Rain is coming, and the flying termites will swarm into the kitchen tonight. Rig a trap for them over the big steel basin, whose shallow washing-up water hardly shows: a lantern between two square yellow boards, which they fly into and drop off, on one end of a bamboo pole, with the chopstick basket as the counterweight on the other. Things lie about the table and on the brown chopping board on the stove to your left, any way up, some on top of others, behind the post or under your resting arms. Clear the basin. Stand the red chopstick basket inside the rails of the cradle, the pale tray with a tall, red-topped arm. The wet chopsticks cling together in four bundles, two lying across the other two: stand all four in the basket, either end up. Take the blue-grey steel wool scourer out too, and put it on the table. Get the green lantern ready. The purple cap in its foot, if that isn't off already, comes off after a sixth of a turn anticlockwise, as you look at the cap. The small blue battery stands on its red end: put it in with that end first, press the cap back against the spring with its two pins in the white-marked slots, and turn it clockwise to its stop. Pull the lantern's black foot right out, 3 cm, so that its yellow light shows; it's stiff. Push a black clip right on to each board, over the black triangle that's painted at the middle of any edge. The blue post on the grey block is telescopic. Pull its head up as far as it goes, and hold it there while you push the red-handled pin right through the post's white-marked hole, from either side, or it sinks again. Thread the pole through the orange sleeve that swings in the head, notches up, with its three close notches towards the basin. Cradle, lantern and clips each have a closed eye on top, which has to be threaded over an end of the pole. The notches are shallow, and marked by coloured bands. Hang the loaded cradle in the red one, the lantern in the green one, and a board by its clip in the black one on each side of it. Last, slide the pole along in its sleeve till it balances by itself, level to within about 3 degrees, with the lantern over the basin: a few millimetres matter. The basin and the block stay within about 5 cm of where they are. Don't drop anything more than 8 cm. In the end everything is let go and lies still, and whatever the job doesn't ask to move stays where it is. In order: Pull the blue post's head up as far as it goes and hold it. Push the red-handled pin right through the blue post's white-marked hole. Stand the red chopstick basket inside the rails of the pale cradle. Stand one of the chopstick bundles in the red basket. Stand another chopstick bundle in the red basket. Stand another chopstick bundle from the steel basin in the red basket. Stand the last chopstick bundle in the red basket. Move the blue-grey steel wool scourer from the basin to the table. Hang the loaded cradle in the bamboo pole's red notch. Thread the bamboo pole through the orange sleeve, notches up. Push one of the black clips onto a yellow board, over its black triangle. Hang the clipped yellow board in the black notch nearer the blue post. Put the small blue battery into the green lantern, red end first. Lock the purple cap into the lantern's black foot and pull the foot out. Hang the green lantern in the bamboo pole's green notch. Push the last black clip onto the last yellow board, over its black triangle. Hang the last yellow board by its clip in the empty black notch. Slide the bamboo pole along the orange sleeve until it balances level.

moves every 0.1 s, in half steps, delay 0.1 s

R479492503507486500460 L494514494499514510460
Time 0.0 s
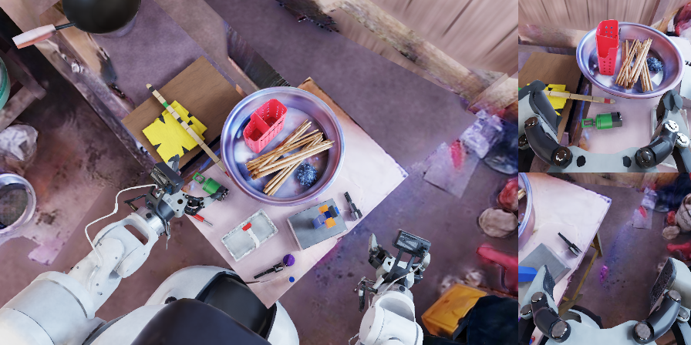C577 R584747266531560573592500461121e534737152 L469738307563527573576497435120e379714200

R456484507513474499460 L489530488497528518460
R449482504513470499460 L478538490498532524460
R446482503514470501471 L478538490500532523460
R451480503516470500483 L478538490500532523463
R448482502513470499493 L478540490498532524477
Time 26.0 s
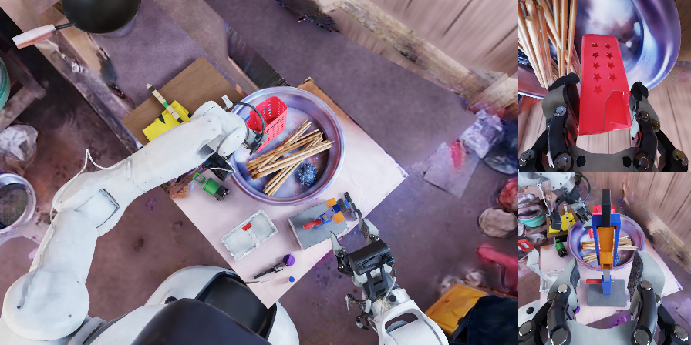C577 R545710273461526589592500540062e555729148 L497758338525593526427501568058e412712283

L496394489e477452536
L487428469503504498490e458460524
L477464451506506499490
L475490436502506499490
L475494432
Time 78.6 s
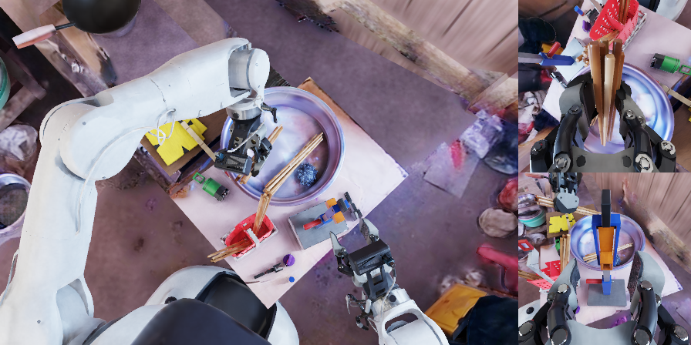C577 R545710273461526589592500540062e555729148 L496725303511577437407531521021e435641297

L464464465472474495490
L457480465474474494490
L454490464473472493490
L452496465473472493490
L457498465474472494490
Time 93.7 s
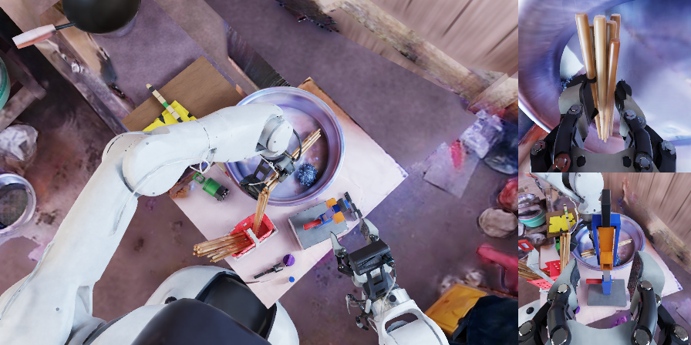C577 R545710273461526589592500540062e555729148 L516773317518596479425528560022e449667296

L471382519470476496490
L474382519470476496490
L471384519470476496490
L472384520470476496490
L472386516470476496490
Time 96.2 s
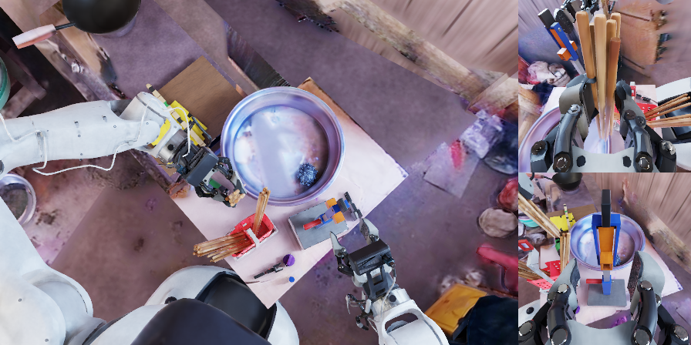C577 R545710273461526589592500540062e555729148 L493707284581516443441519421022e381657291

L514512480468480497490
L514512488476482498490
L511512491480486498490
L510510494483488498490
L512510493483488498490
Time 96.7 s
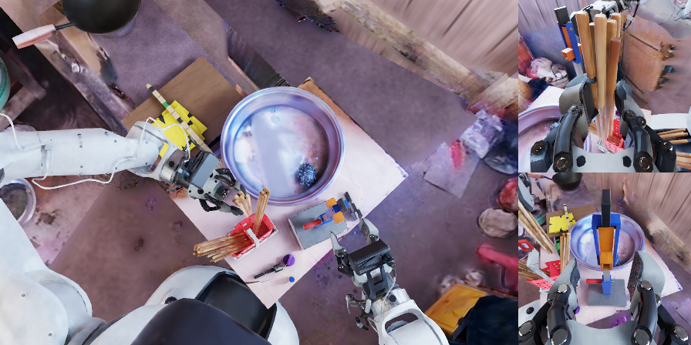C577 R545710273461526589592500540062e555729148 L496710281589502454454502411021e379661291

L512510493483488498490
L512510493483488498490
L509506495490494499490
L504504495
hold
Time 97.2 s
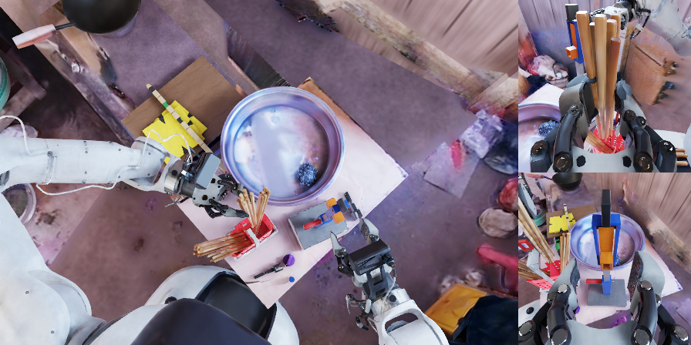C577 R545710273461526589592500540062e555729148 L498711280592497461461493408021e380663291

hold
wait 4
L497516499
L496534498
L494550497
L493554500
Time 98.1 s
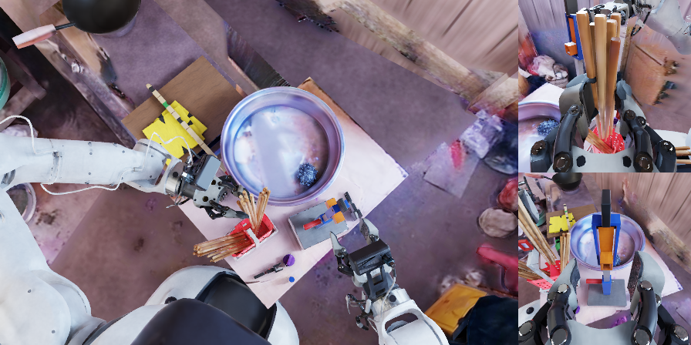C577 R545710273461526589592500540062e555729148 L498716280592496461461494408021e383665293

L492558502
L493560504498500501490
L493564504
L492568502497500502490e522544506
L494570501e520548502
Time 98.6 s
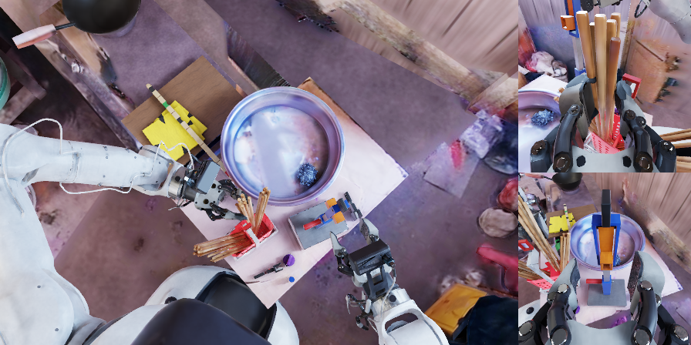C577 R545710273461526589592500540062e555729148 L496731281592496461461492408021e389671295

L497560502496500500490
L499540503
L498532501
L498530501
L500528500
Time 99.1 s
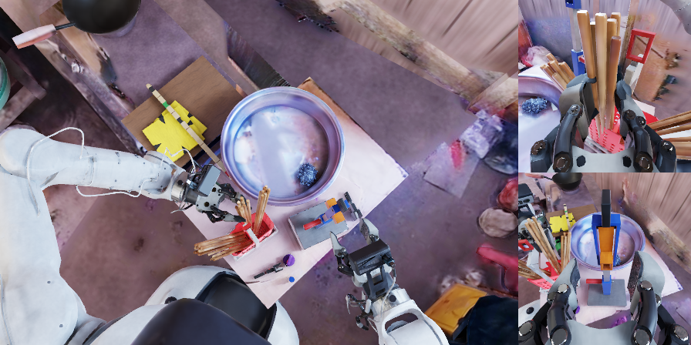C577 R545710273461526589592500540062e555729148 L495742281592495461461490409021e393679296

L500522500498498501490
L501518502
L501510502
L501510502
L501512502
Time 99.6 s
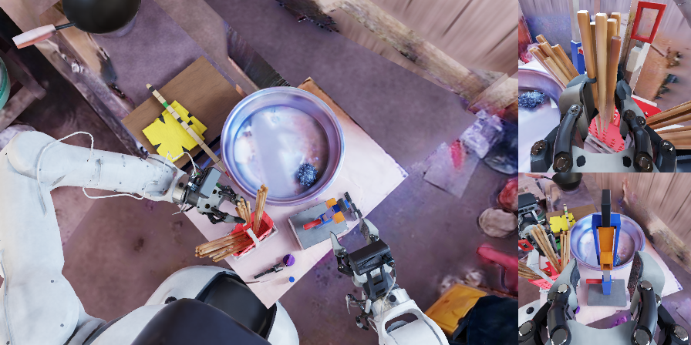C577 R545710273461526589592500540062e555729148 L495746281592495462461489408021e395682296

L500514500
L500512500
L500510500
L500508500
L498508501
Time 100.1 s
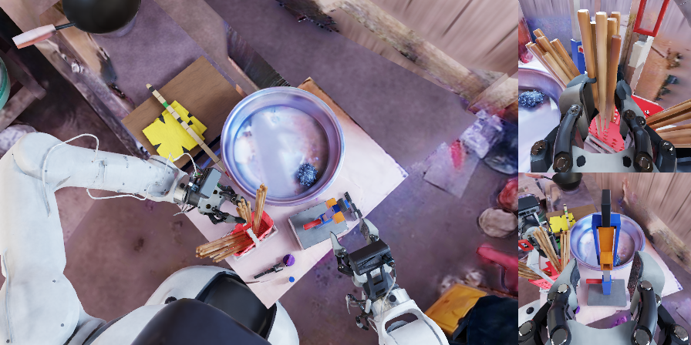C577 R545710273461526589592500540062e555729148 L496747281592494462461489408021e397683296

L497508499
L497508499
L498508501
L498508501
L497508499
L497508499
L497508499
L497508499
L497506499
L497506499
L496508500501502502519
L496508500501502502519
L498506501501500502516
L502496499
L500496500
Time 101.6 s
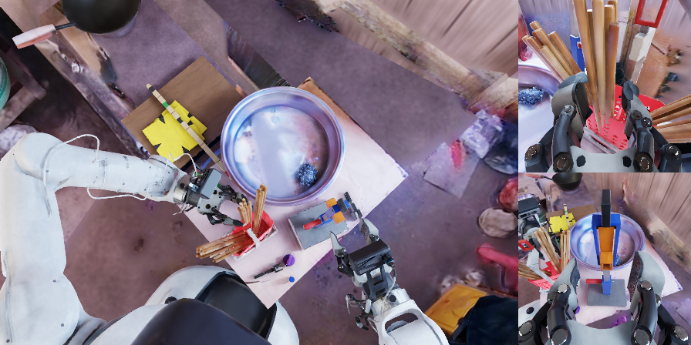C577 R545710273461526589592500540062e555729148 L495749281592496461461489409038e397684296

hold
hold
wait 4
L473500513
L447502524
L453508522
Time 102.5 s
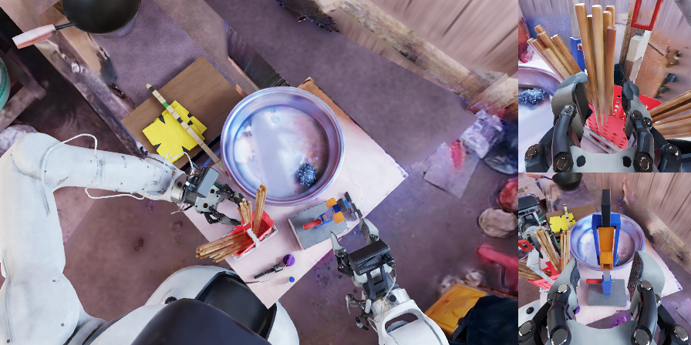C577 R545710273461526589592500540062e555729148 L490748284592495461461490409038e395682296

L484514528499496514518
L505518536498494529518
L528514544499494535511
L546512540500494537500
L549510546506496534500e508480507
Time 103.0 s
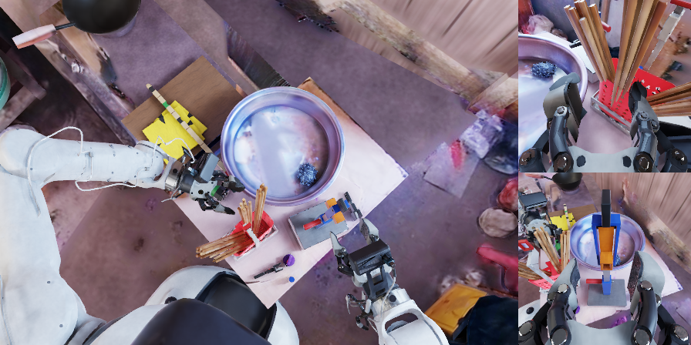C577 R545710273461526589592500540062e555729148 L491753293593515466469482407055e393678296

L545510550510498529500e514486508
L532502544508496518500
L526506545510500517500
L526514554512500521500
L526512557515500519500
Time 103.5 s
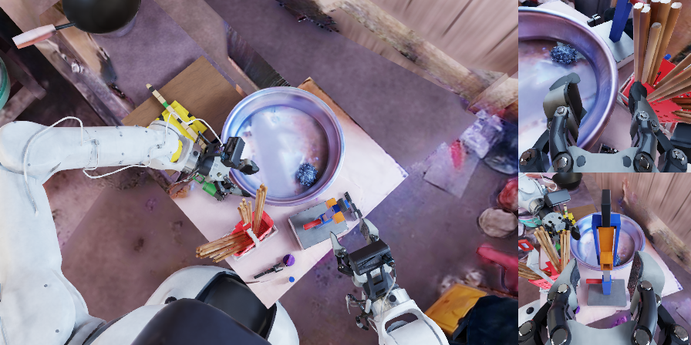C577 R545710273461526589592500540062e555729148 L499757305588538471476483405055e397673298

L530514552516502521500
L538520554518502527500
L531514538514502520500
L540518525514502520500e541504507
L550532522516502528500e560508507
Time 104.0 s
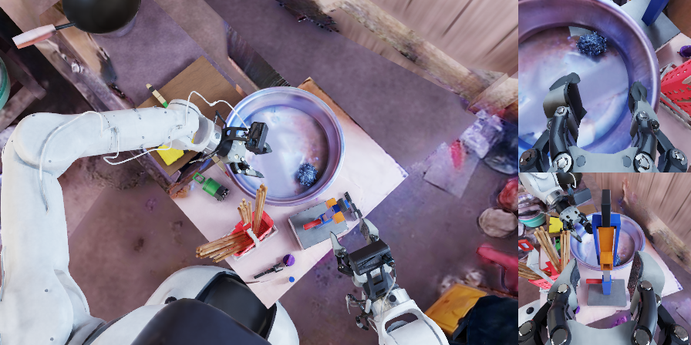C577 R545710273461526589592500540062e555729148 L506763318576561478478493403055e409671301

L549516509510502517500
L548518500510504517500
L550526499511502524500
L555522491509504520500
L543518491509504516500
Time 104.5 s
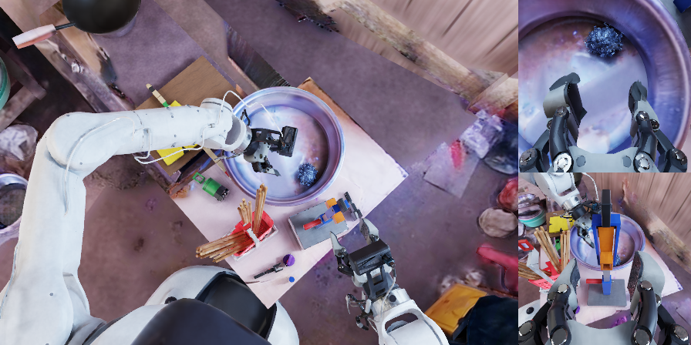C577 R545710273461526589592500540062e555729148 L519768319562576484477498403055e422671302

L534516492507502512500
L530512488504502511500
L523512492503502510500
L521508493501502506500
L517508493501502506500
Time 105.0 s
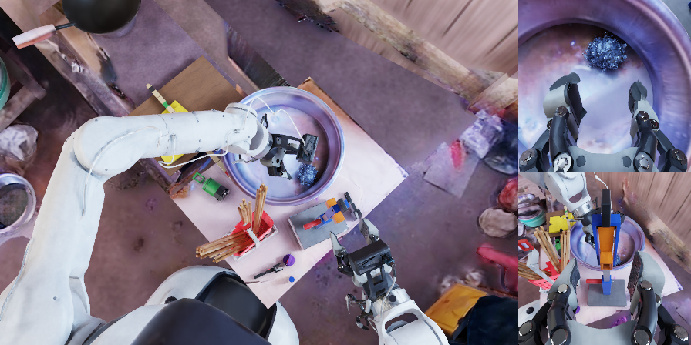C577 R545710273461526589592500540062e555729148 L525771319555582487476500403055e432672301

L514510492501502506500
L515508489501502506500e516512496
L515508489
L515506489501502502500
L507504492
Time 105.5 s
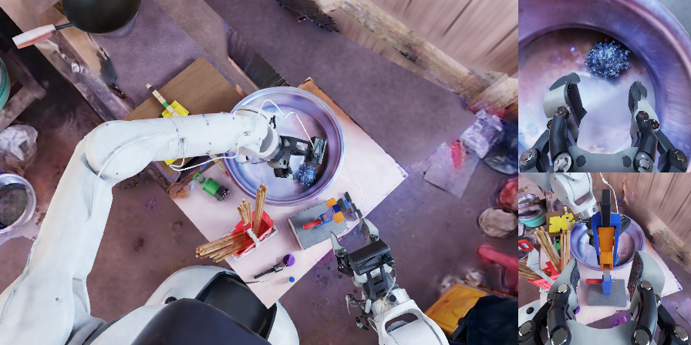C577 R545710273461526589592500540062e555729148 L528773318551585488475501403055e436674300

L504502495
L502502496
L501502495
L501502495
L501502495
L501502495
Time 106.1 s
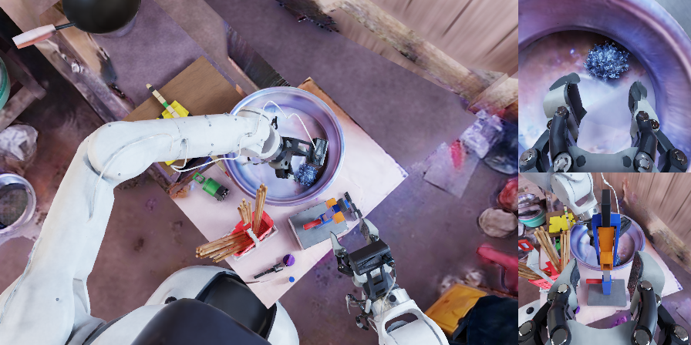C577 R545710273461526589592500540062e555729148 L529773318551585488475501403055e437675299

hold
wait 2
L509516495
L515530494
L517534493
L512528498
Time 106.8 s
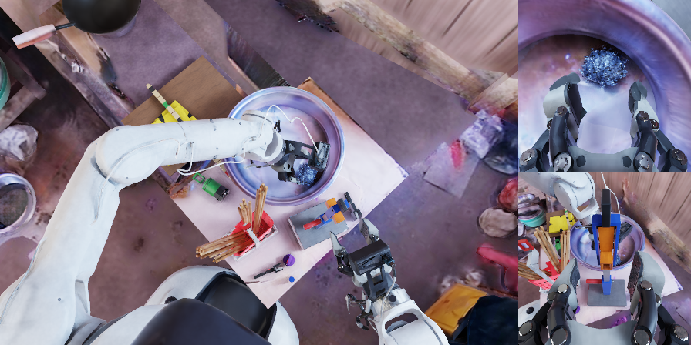C577 R545710273461526589592500540062e555729148 L531777316551585488475501403055e439677298

L508522498
L506518499
L506516499
L506516499
L504516500
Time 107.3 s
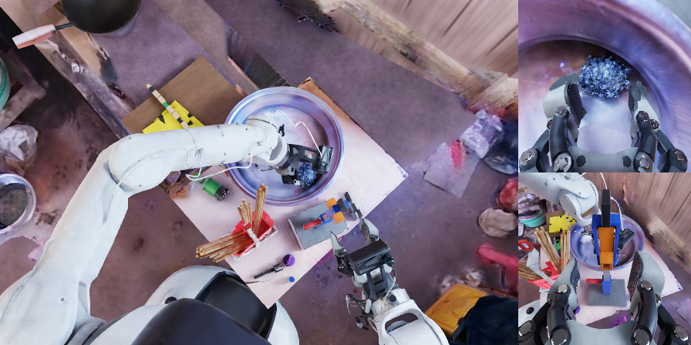C577 R545710273461526589592500540062e555729148 L533782315551585488475501403055e443681296

L504514500
L503512501
L501506502500500500460
L497504502500500500460
L496502500499500503460
